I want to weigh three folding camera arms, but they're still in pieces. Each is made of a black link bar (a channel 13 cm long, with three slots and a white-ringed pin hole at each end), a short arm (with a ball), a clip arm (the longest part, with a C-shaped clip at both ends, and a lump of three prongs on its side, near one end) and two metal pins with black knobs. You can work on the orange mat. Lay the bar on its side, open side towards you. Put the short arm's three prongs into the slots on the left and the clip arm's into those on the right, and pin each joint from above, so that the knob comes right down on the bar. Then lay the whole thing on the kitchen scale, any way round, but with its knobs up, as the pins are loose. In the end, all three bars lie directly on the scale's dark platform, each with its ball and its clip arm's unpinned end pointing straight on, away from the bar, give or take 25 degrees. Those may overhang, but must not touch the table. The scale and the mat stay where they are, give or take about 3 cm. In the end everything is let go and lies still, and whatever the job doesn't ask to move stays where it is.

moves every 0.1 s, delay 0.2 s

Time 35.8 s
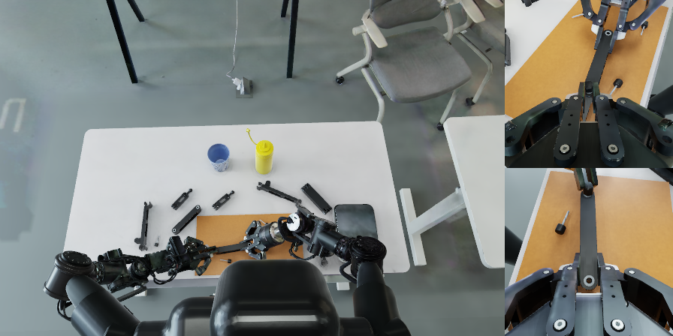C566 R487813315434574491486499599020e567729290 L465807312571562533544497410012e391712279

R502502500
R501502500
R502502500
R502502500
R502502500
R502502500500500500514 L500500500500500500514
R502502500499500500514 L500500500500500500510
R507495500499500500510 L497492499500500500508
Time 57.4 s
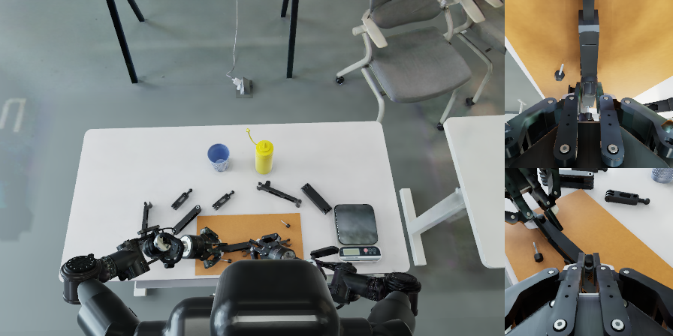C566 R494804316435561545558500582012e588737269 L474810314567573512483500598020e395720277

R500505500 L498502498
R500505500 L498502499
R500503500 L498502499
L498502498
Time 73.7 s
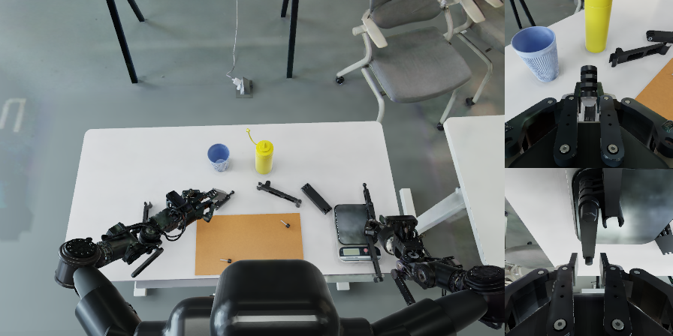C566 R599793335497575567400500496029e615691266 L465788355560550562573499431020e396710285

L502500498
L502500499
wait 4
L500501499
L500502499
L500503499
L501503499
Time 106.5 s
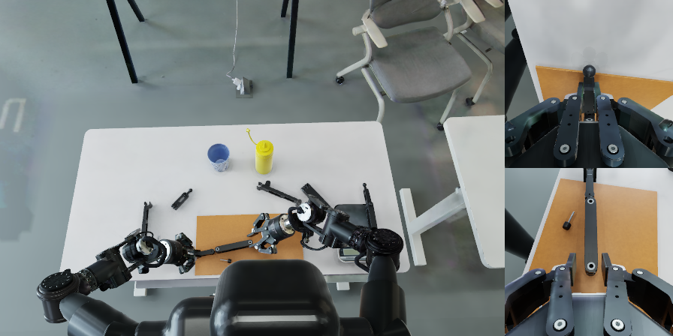C566 R494803317434574487481500598033e575722293 L450813310549586511479499598014e387717267

hold
hold
hold
hold
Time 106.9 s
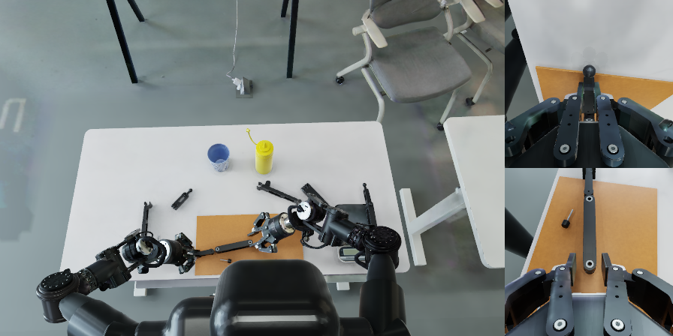C566 R494803318435575487481500598033e574720294 L450813310549586511479499598014e387717267

hold
R492508499
R485515497
R483518495
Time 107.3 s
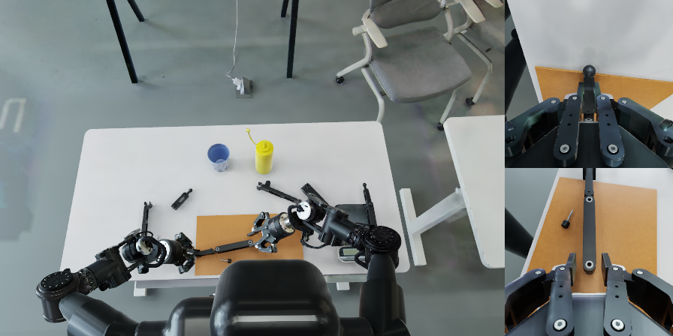C566 R494803318435574487480500598033e573721294 L450813310549586511479499598014e387717268

R485517495
R489513497e484501503
R492510497e487497504
R498505501502500500475
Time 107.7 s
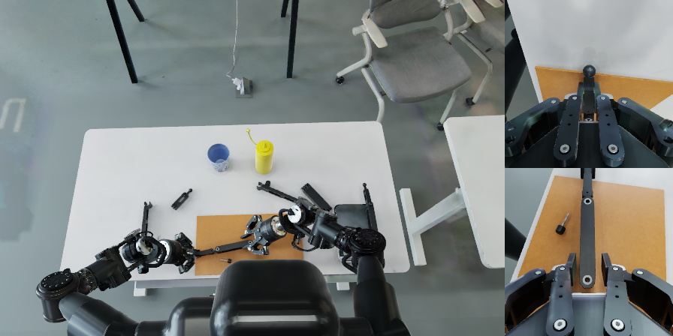C566 R487809317434574487481500598033e566724294 L450813310549586511479499598014e387717268

R499501500501500500475
R501500499500500500485
R501501500500500500489
R501501500500500500489
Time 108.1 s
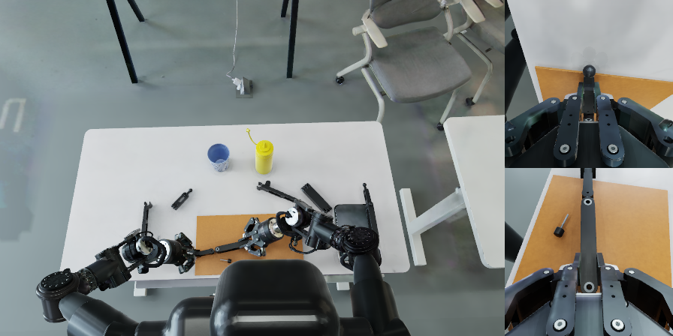C566 R486811317434574488481499598020e564724295 L450813310549586511479499598014e387717268

R501501500500500500489
hold
R501502499
R501502499
R500501500
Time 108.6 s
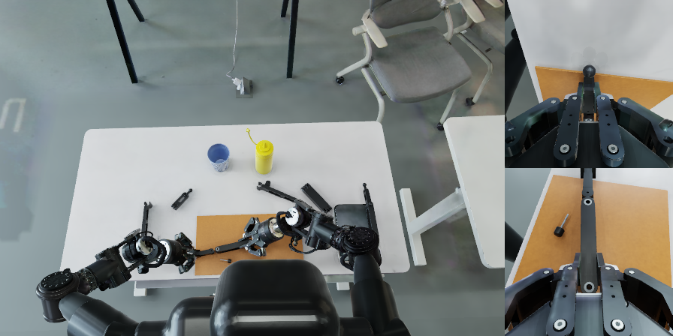C566 R486811317434574488480499598020e564724294 L450813310549586511479499598014e387717268

R501501500
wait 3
L501500500499499500490
L501500499
L503500500
L505501501
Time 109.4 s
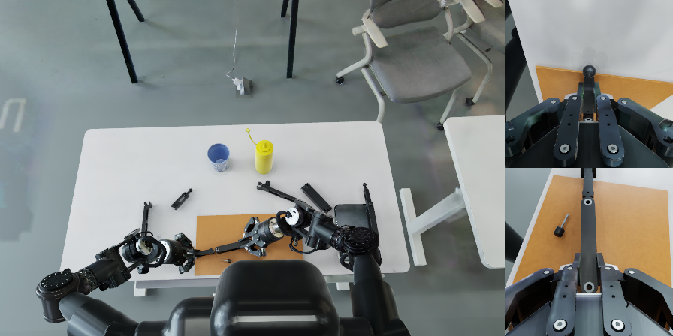C566 R486811317434574487480499598020e564724294 L450813310549586511478500598014e387717268

L506500502
L507500502
L507500502
L508500501e503497508
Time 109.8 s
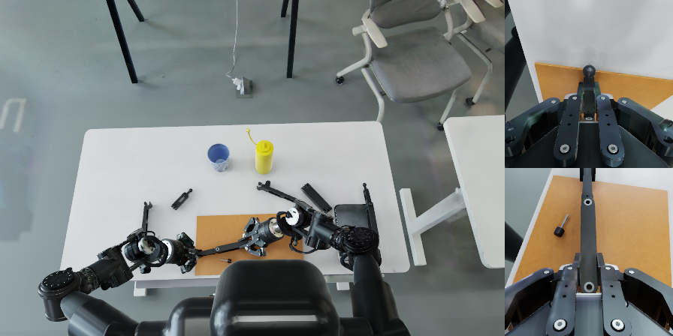C566 R486811317434574487480499598020e564724294 L451813310549587511478500598014e388717269

L505500501e502496507
L505499502
L506499502
L505500500
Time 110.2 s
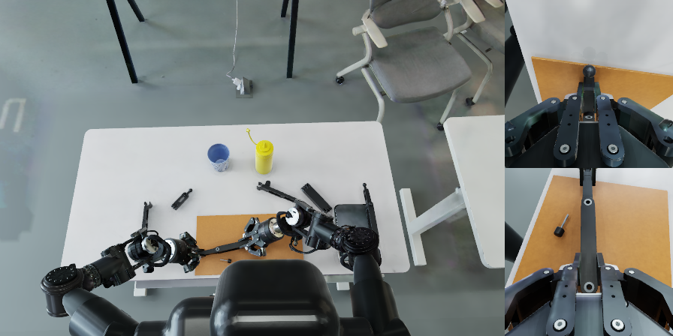C566 R486811317434574487480499598020e564724294 L454813310549587511478500598014e388717271

L503500500
hold
hold
hold
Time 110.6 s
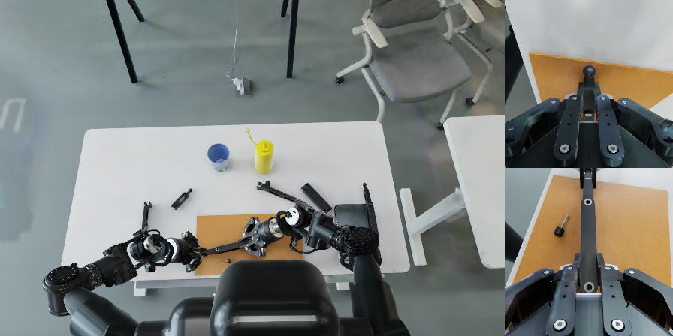C566 R486811317434574487480499598020e564724294 L455813311549586511478500598014e389717271

hold
R500501499500500499514
R500501499500500499514
R507493501500500500510
R512485503
R518480504510489500500
